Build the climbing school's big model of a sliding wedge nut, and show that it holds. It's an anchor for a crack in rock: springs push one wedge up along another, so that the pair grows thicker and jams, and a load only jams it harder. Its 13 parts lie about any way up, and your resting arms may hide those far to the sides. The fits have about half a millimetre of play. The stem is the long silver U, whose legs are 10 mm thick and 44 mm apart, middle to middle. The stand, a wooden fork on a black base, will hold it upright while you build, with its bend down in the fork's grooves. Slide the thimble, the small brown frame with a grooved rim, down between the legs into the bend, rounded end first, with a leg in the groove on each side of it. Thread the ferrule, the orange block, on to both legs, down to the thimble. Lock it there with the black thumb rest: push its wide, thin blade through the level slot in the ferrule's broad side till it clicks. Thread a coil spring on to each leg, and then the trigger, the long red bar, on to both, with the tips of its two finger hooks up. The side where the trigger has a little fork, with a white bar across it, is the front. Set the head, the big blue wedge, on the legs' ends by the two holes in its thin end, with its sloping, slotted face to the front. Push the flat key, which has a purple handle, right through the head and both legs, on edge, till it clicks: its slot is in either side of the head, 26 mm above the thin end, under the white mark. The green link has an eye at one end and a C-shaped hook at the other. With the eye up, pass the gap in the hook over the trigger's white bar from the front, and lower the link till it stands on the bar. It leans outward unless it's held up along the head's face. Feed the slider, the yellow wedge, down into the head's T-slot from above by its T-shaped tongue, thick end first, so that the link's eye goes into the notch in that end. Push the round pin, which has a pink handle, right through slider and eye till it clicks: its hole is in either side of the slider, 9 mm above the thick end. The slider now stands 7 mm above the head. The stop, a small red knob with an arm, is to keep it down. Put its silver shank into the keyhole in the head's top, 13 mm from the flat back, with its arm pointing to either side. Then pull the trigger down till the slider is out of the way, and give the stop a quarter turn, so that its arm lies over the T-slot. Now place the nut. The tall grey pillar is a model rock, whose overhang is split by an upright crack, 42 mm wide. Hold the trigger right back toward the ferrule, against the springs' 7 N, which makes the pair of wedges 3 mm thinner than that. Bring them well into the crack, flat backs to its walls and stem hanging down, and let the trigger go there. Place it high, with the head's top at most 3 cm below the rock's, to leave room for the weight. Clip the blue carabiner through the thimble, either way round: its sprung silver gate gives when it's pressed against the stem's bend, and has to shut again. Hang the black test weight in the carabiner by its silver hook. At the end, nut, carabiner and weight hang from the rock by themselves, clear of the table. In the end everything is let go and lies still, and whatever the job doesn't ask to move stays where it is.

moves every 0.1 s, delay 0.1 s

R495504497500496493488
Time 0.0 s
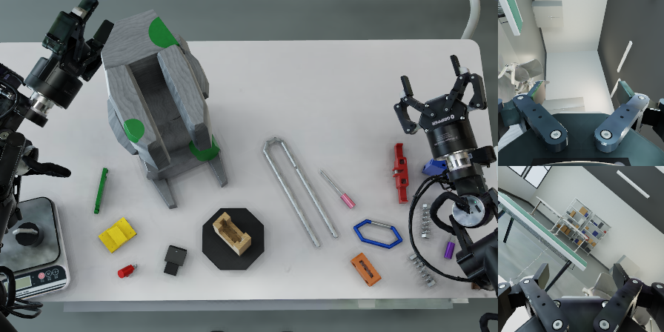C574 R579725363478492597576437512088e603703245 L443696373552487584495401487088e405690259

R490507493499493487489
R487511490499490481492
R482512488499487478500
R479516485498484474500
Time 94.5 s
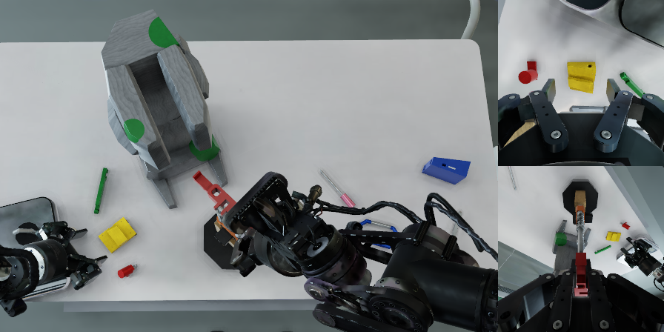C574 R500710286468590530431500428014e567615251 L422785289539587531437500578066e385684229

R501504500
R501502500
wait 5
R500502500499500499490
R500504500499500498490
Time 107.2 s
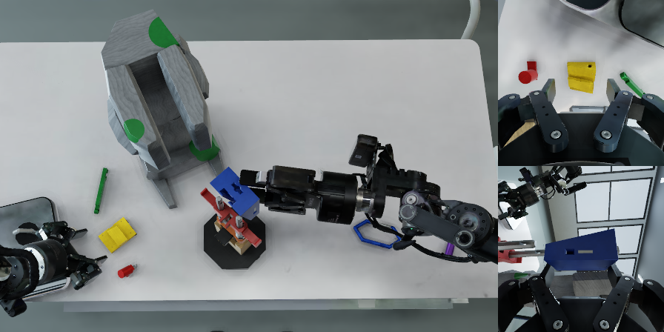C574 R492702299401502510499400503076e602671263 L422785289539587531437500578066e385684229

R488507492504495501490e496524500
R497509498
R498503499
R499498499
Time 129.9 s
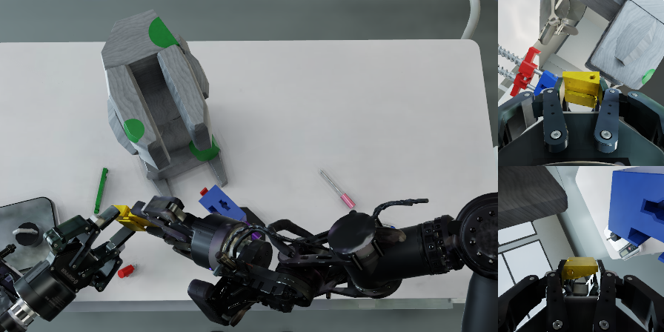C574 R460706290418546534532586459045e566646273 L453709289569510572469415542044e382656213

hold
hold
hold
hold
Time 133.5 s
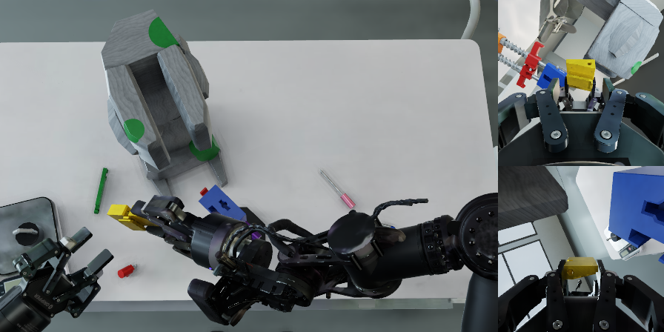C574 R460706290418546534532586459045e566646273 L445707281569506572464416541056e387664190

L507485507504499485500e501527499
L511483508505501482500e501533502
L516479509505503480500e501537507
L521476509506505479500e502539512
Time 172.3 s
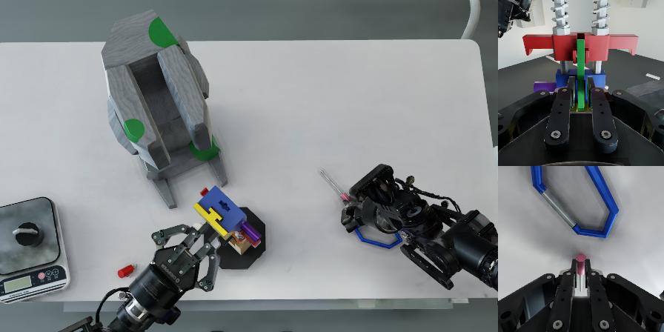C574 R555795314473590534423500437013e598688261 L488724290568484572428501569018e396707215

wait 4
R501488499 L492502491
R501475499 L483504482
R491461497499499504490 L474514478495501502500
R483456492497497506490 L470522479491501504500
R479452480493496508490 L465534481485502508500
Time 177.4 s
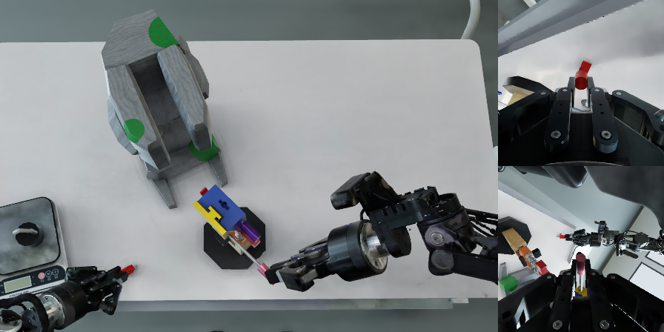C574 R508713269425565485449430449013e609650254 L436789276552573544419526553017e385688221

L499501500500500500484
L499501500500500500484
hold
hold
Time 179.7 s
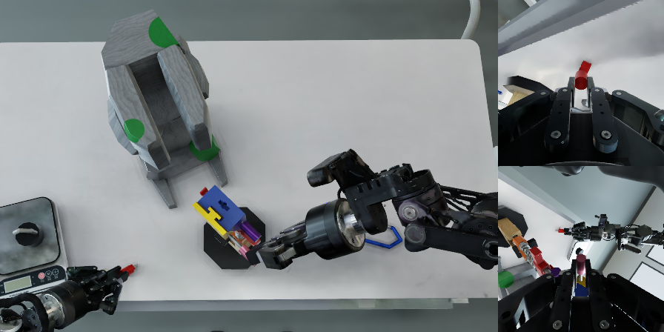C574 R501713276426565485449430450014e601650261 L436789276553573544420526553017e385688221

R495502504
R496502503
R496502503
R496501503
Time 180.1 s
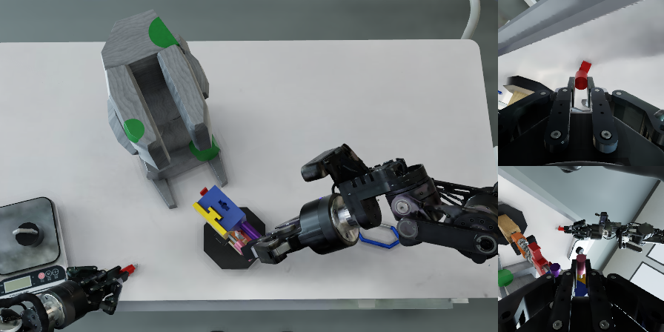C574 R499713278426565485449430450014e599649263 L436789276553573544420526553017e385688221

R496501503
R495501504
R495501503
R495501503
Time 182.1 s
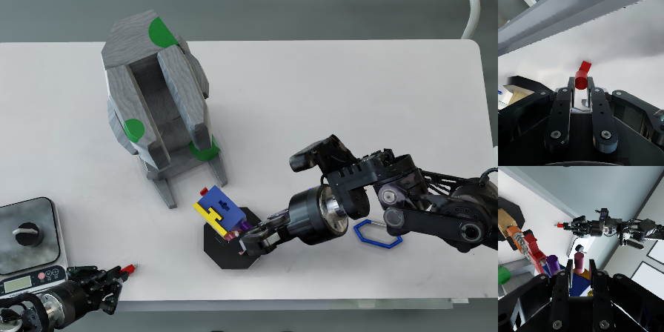C574 R497713280426565484449430450025e597649264 L436787275553573544420526553017e384686221

R524474509507498499500 L487467511503499502490
R525470511513496499500 L474468522505498505490
R520469509523493498500 L467463532508498506490
R516472508530491497500e515478475 L467458537511498506490
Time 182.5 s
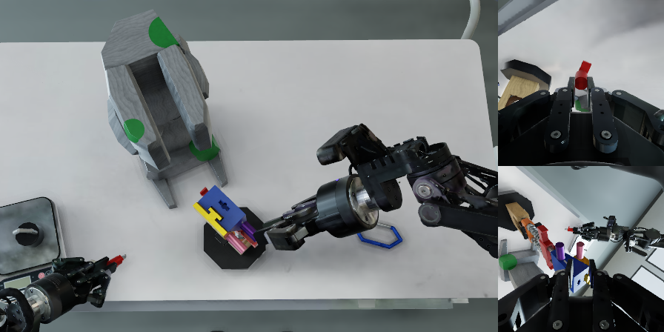C574 R507702284429569492451442435025e603644257 L429774282549573549417520553017e382676220

R513471505532488497508e512478475 L470453539512499506490
R514471505532488496508 L474450539512500506490
R511469504532487494505 L479445538513502507490
R509468503531485493500 L483443536513503507490
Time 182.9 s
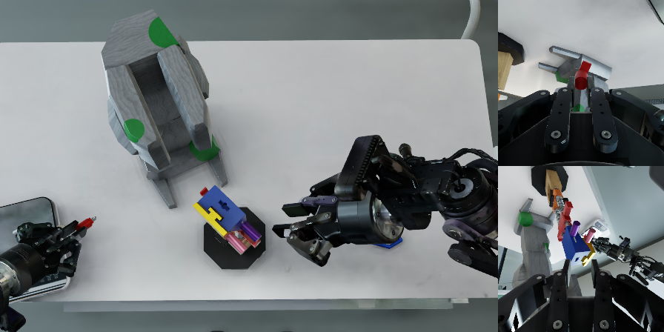C574 R512691286434574513462482409032e607637248 L419755298543567561416504555017e381665220

R508468502529484491500 L489441534514504506490
R507469502528485490500e500482482 L492440533514504506490
R505469502526487489500e496479482 L499438529513505505490
R505470502524488488500 L502436527514505505490
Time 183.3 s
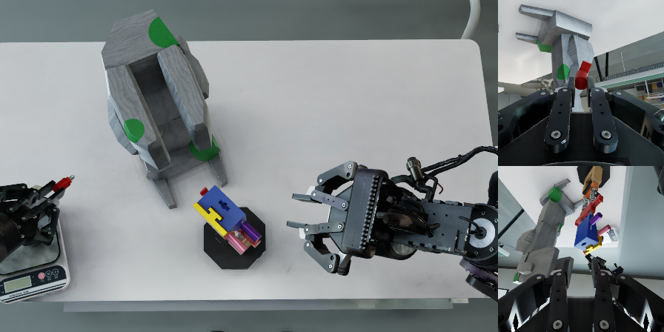C574 R516679287441575529483524404032e608632242 L416732311542558570420487559017e382655218

R504472502521490489500 L508436522514506506490
R502474502519492490500 L512435519514507506490
R496490505512495494500e491485493 L517435515514508505490
R489506508505497497500e488487500 L520436513514508505490
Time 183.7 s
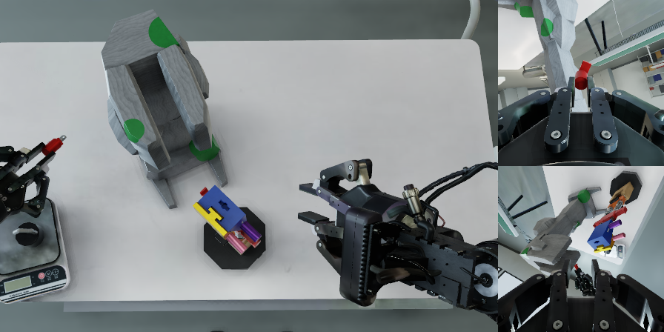C574 R516671289447574541499548412032e606627238 L421707318545547576427470562017e384647215

R493509506 L527438508514510505490
R497504501 L530439504514510505490
L535443499513511504490
L540446496513511503490
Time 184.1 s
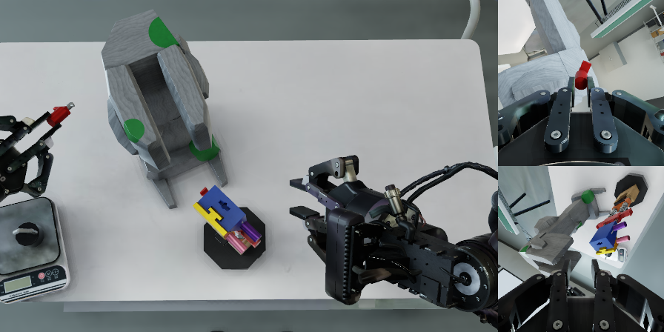C574 R515673290448575541501549413032e604624238 L433683320553535577438454564017e385644213

Re498494494 L547453492511513501490
Re497494493 L552459489510514501490
L559470486507516500490
L563477484505517499490
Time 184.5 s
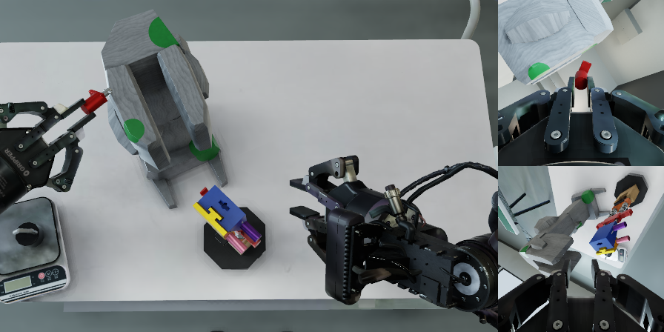C574 R515673290448575541501549413032e603623237 L456667315568527568453444569017e384650219

L566487482502517499490
L567493480500518499490
L567500477499518500490
L564506476497517502490
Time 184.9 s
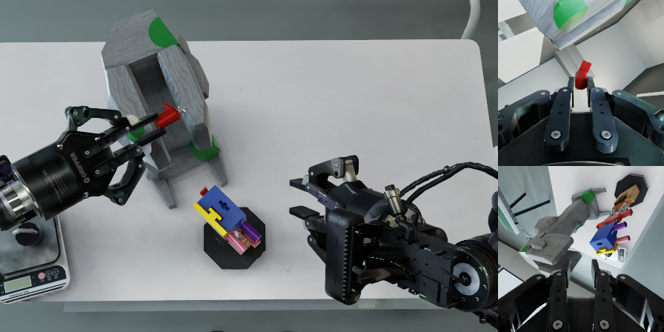C574 R515673290448575541501549413032e603623237 L477666309580528554468444577017e384662232

Re498496495 L558512474496516504490
Re498496495 L552513474496515505490
L543515475496513506490
L537516477497511506490e516491526
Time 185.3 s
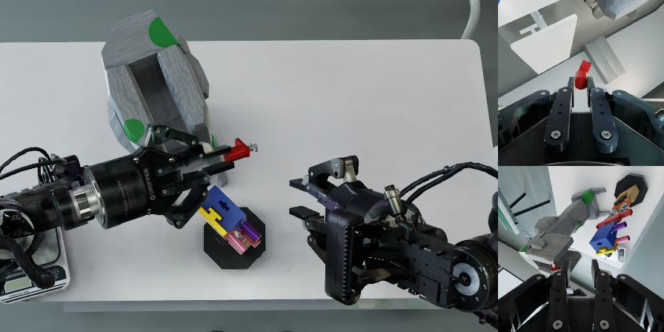C574 R515673290448575541501549413032e603622236 L497673299586538535488448585017e390667248

L529516480497509506490e513486519
L523514483498507506490
L513506491499504503490
L505501496
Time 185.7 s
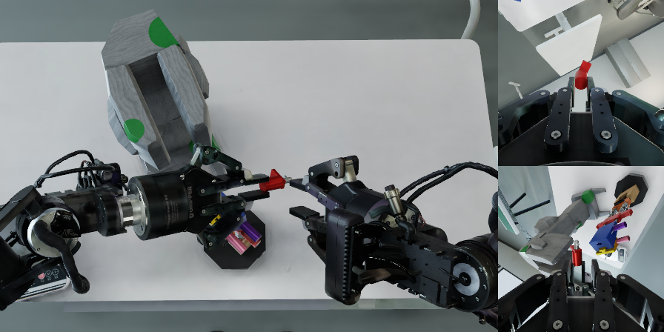C574 R515673290448575541501549413032e603622236 L506679293585545526500451587017e395664255

hold
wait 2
R500502502500499501500
R500505504
R499509506
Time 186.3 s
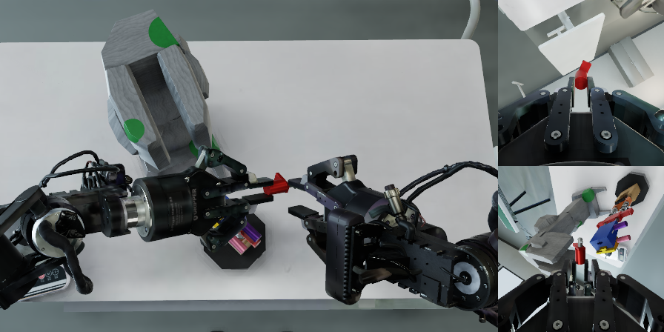C574 R514674291447574541501549413032e602622236 L506678293586545525500451587017e396664256

R496510505
R494511504
R493511504
R493512505
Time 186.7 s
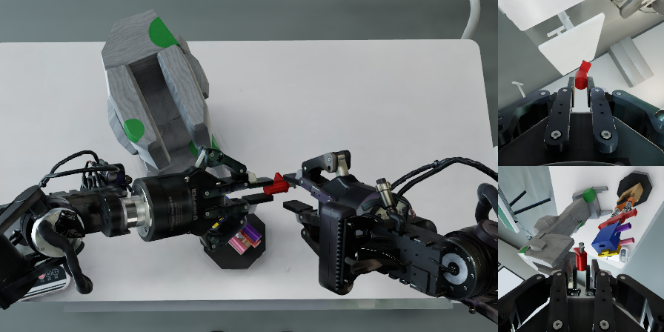C574 R512678293447574541501549413032e600622239 L506678293586545525500451587017e396664256

R493513505
R494510504
R496508503
R497505502499499500467
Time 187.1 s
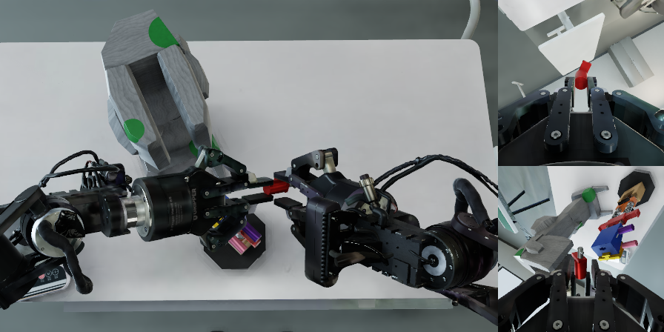C574 R510681295447574541501549413032e599622242 L506678293586545525500451587017e395664256

R499503501499499500467
R500502500500500500480
R500502500500500500483
R501502500500500500483
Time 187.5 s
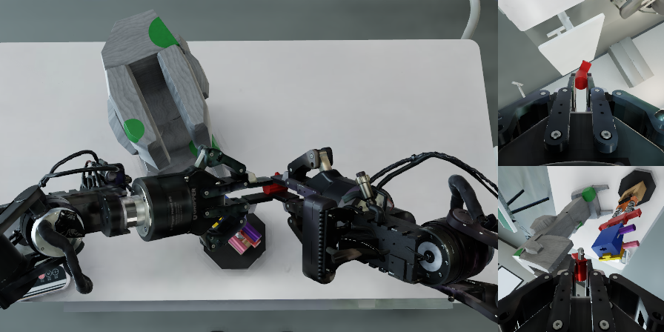C574 R509682295446574541501549413018e598622243 L506679293586545525500451587017e395664256

R501501499499500500483
hold
L501500499500500500514
L501500500500500500514
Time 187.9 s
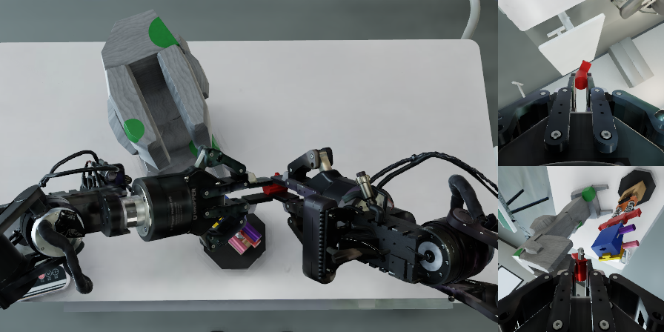C574 R509682295446574540501549413018e598622243 L506679293586545525500451587018e395664256

L500500500500500500512
hold
hold
hold
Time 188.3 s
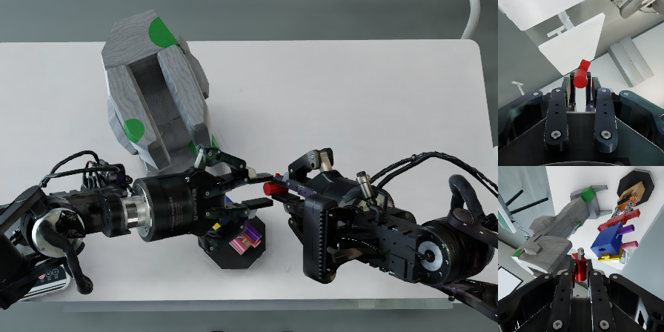C574 R510682295446574540501548412018e599624243 L506679293586545525500451587030e394664254

hold
R492501500499498507490 L489494497
R484502500498495513490 L478488493
R481505500495495520490 L466491495500498499500
R479506501494496524490 L460498498499496499500e477482455
R479511502492499528490 L457523504495492498500e478486450
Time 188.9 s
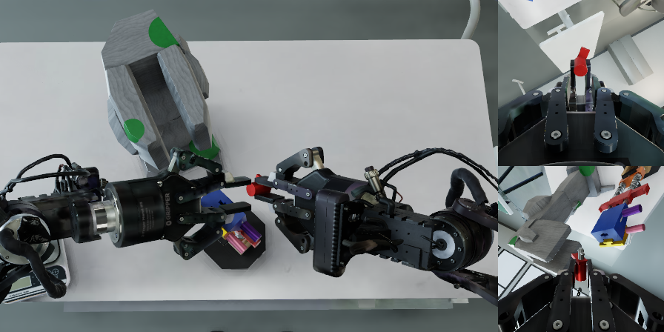C574 R501682295426558533495544410018e602630247 L495675290586544525499452588030e389661244

R479515502490501531490 L456541508492489496500
R483518500487504530490 L457554498486489493471
R485518498487506528490 L458555489483490491470
R488516497488506525490 L459556486480489488482
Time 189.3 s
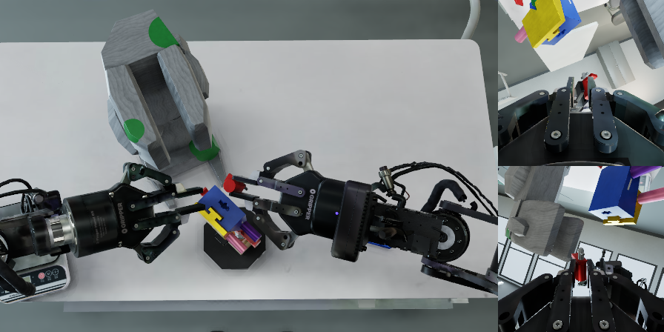C574 R493686296408524531475526407017e605645255 L480692290587538530483466593001e383658228

R490516495488506522490 L458555488478488485500
R492516496489506519490 L468557504480490488500
R492517494490505516490 L480558519484493493500
R496522496493503510490 L505548525490497496500
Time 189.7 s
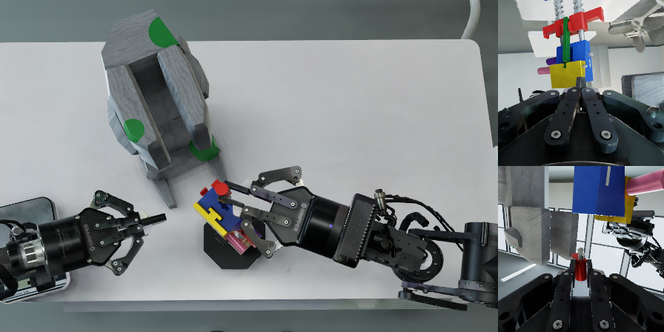C574 R490691295407502537463505407017e604659261 L466713291589533533467494594000e382661225

R498525497496501504490e499534502 L521541526494498499500
R499516500e503526497 L533528522497500499500
R500505500 L536520517
L534513512
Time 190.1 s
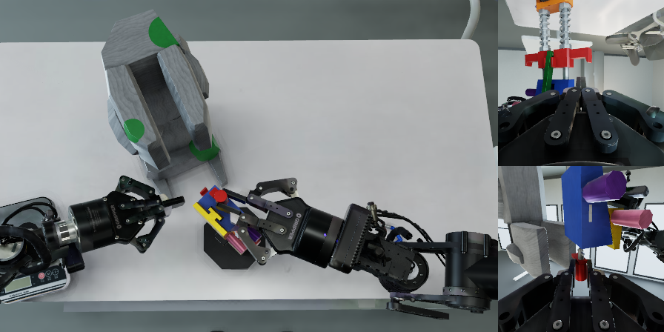C574 R490697294408501538462500408017e604668262 L476727301588535533465500594000e385675236

L531510510
Re503508497 L518505505
Re503508497 L507502501
hold
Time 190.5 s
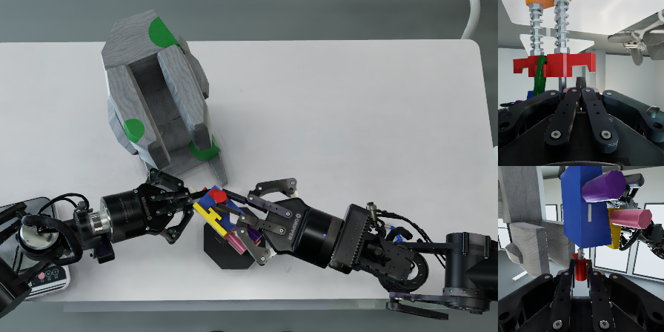C574 R490697295408500538462500408017e604670261 L484729303588534532466500594000e388681241

hold
hold
hold
hold
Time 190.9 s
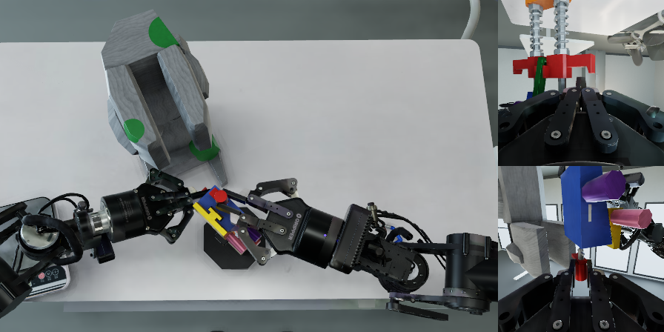C574 R490697295408500538462500408017e604670261 L484729303588534532466500594000e388681241

hold
hold
hold
L501504499500498500500
L501509499500497499500
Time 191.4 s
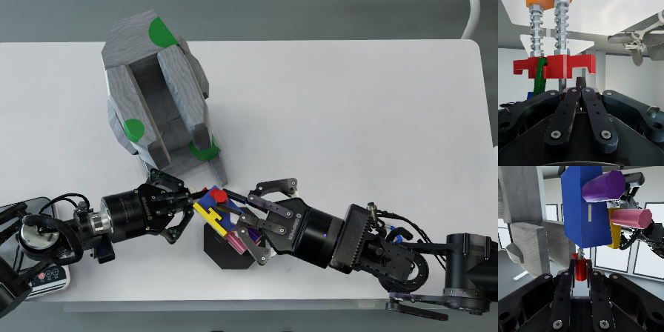C574 R490697294408500538462500408017e604671261 L484730304588534533465499594000e388682241

L501508496
L500508498
L500508500
L500509500
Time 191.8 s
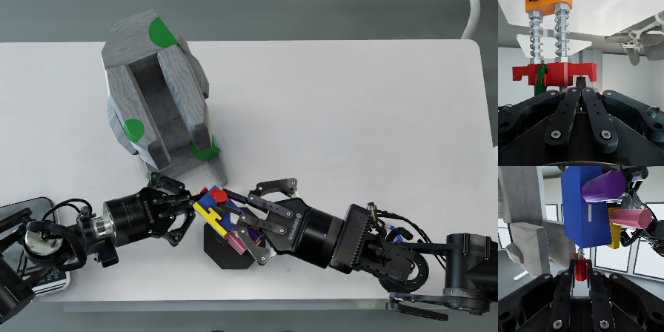C574 R490697294408500538462500408017e604671261 L484732303588533534464500593000e389683241

L499507499
L498508499
L498509500
L498511500
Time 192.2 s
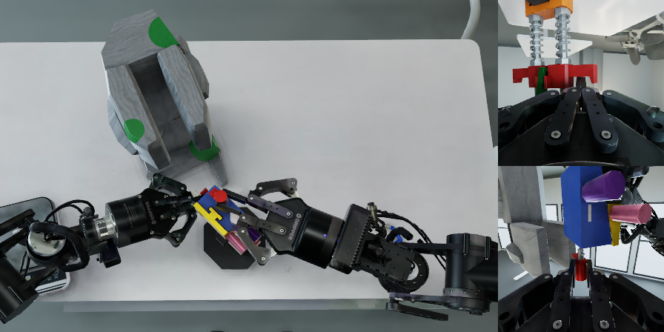C574 R490697294408500538462500408017e604671261 L485734303588532534464500593000e389685241

L498508500
L498506500
L498504500
L498504499
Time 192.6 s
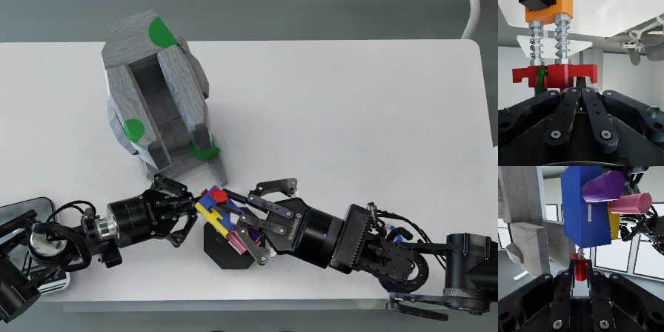C574 R490697294408500538462500408017e604671261 L485736303588533534464500593000e390686241

L498504499
L498504500
L498503500
L498502500
L499502500
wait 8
R500502500
R500504500500501500490
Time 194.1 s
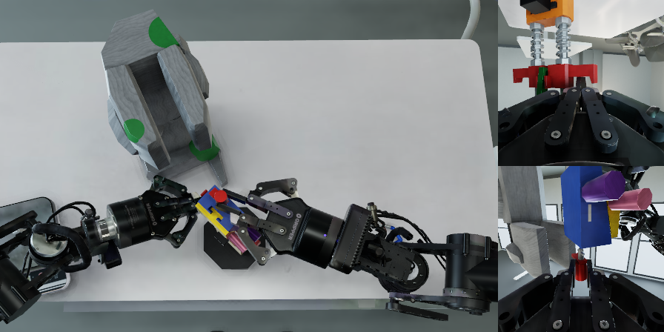C574 R490697294408500538462500408017e604671261 L484736303588533534464500593000e390686241

R500506501
R500508500
R500508501e502512496
R500508501e503514495
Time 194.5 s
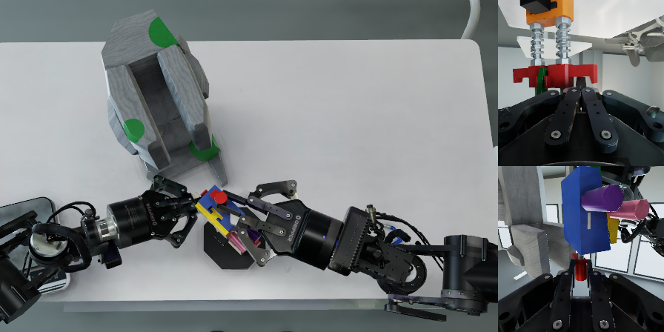C574 R489700294408500539461501408017e604673260 L484736303588533534464500593000e390686241

R501508501
R500507500
R500507500
R500500500
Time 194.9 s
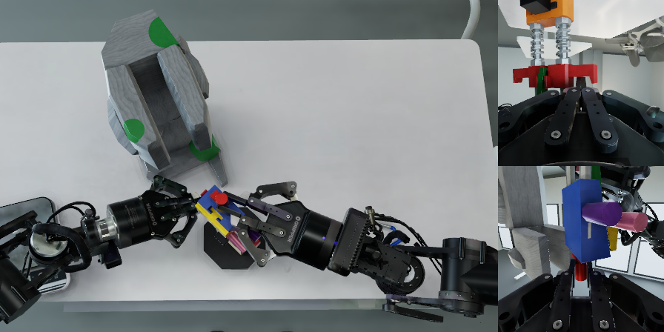C574 R490701294408499539461501408017e605676259 L484736303588533534464500593000e390686241

R500500500500500500490
R501500500
hold
R500503500
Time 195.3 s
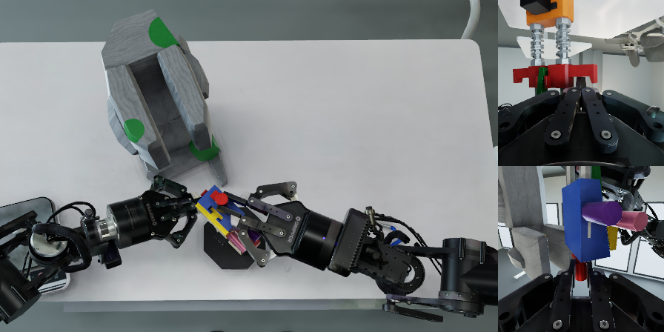C574 R490701294408499539461501408017e605676259 L484736303588533534464500593000e390686241

R500506500
R500509500
R500509500
R500506500e502510496
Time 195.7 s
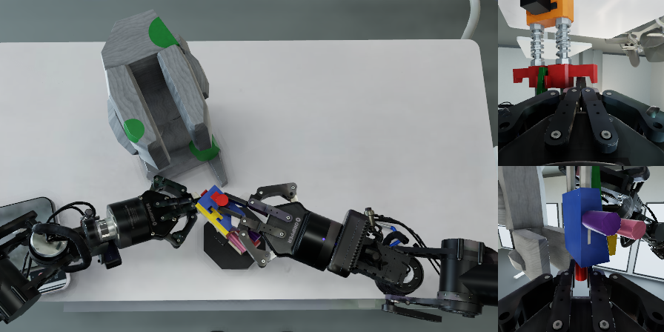C574 R490703294408499539461501408017e605678259 L484736303588533534464500593000e390686241

R500502500e502508496
hold
hold
hold
